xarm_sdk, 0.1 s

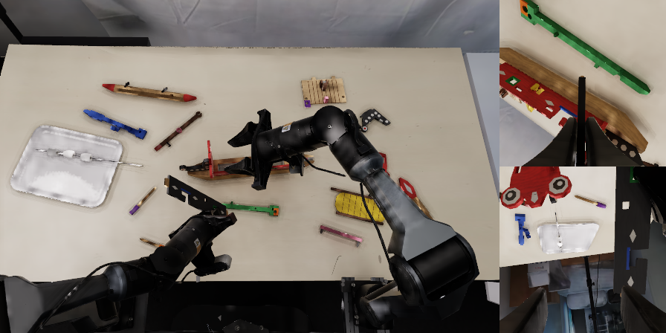R 278 19 255, 1 78 -63, -99 8 9, 53. L 191 65 111, 60 -35 -72, -15 84 -53, 5. Camera 7 2 933, 34 -2 -94, 0 -100 2
right.set_servo_cartesian([278.0, 18.8, 254.8, 171.6, 50.6, -101.3])
right.set_gripper_position(462)
left.set_servo_cartesian([191.0, 64.7, 111.4, -143.9, 27.0, -151.8])
left.set_gripper_position(40)

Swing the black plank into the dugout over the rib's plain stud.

right.set_servo_cartesian([305.0, -19.3, 256.6, 178.6, 47.4, -102.3])
right.set_gripper_position(471)
left.set_servo_cartesian([210.8, 52.9, 121.5, -143.8, 23.8, -145.2])
left.set_gripper_position(0)
